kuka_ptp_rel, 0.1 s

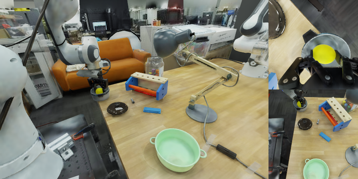R joints 43 27 7 -130 -8 156 16, 330 407 46, -1 -2 -100, -63 78 -1, 61. Camera 165 -338 455, 44 75 -49, 85 -53 -5

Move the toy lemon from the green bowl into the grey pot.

PTP_REL {A1 0.07, A2 0.32, A3 -0.08, A4 0.10, A5 -0.06, A6 0.22, A7 0.05}
GRIP(21.7)
